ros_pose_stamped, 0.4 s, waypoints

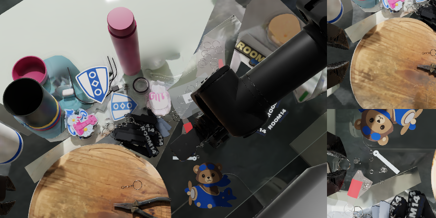R 267 -186 25, 0 -1 -100, 100 4 0, 24. L 427 292 150, -14 -22 -97, -84 55 -1, 23. Camera 183 33 976, 22 -17 -96, -61 -79 0
right_pose: {position: {x: 0.2667, y: -0.1864, z: 0.0248}, orientation: {x: 0.694, y: 0.720, z: -0.003, w: 0.002}}
right_gripper: {position: 0.0238}
left_pose: {position: {x: 0.4272, y: 0.2916, z: 0.1497}, orientation: {x: 0.472, y: -0.872, z: 0.064, w: 0.113}}
left_gripper: {position: 0.0232}

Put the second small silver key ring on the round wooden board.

right_pose: {position: {x: 0.2707, y: -0.1829, z: 0.0441}, orientation: {x: 0.694, y: 0.720, z: 0.000, w: 0.001}}
right_gripper: {position: 0.0121}
left_pose: {position: {x: 0.4275, y: 0.2918, z: 0.1499}, orientation: {x: 0.472, y: -0.872, z: 0.064, w: 0.113}}
left_gripper: {position: 0.0243}
